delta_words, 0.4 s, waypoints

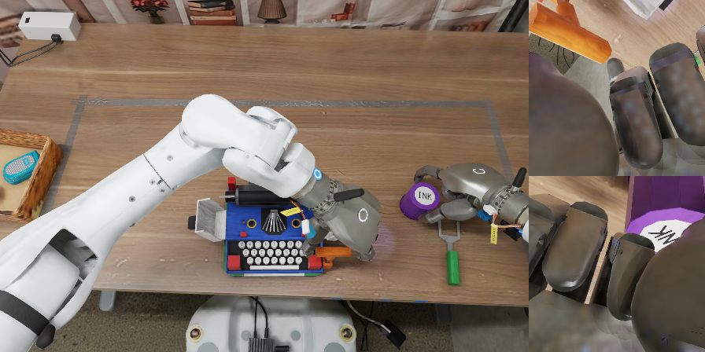R 332 732 298, -16 99 2, -5 1 -100, 73, tips -74 -122 231, -70 -210 232, -30 -138 134, -6 -138 134, 8 -149 123. L 116 656 181, -10 98 15, 99 11 0, 78, tips -77 121 222, -78 215 222, -35 150 122, -17 156 123, 5 158 114. Camera 778, -1 90 44, 100 1 0

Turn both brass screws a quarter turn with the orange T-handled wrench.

R right 0 tipaway 0 open 4t500500500i500501500m500500500 L left 1 down 2 away 1 tipaway 0 close 16t504508501i504492501l500500500
